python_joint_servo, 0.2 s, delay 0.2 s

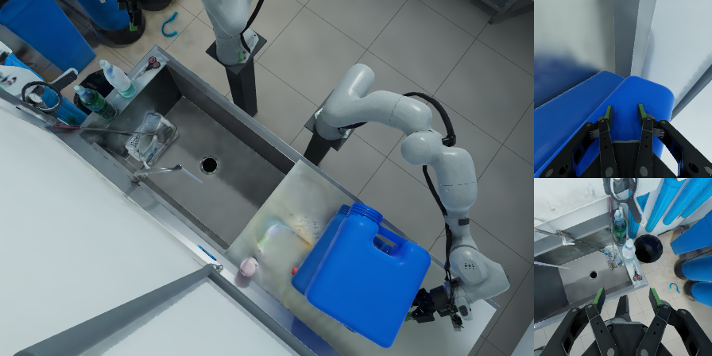R joints -18 -63 -11 -155 -10 120 0, 303 -483 426, 43 -18 -88, -37 -93 1, 87. L joints -85 -64 127 -61 -16 114 -12, 495 939 246, 80 -32 -50, 55 10 83, 53. Camera 598 393 1501, -14 -11 -98, -62 78 0
right.servo_j([-0.311, -1.100, -0.186, -2.701, -0.167, 2.088, -0.003])
right.gripper.move(0.087)
left.servo_j([-1.485, -1.114, 2.222, -1.065, -0.274, 1.985, -0.213])
left.gripper.move(0.053)

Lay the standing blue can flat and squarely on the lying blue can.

right.gripper.move(0.088)
left.servo_j([-1.478, -1.103, 2.212, -1.088, -0.275, 1.976, -0.193])
